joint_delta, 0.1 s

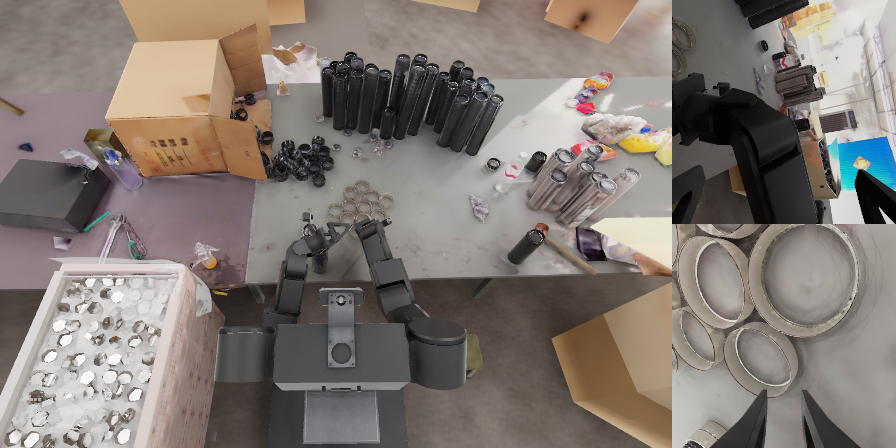R joints -36 -4 12 -55 -59 -60 38, 564 -102 45, 37 21 -90, -78 -46 -43, 22. L joints 13 2 -12 108 69 21 -57, 441 -14 293, 52 -84 -16, -21 -31 93, 99. Camera -153 15 1311, 52 -1 -85, -1 -100 0

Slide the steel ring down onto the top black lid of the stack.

R499501501501502496499501 L500500500500500500500501
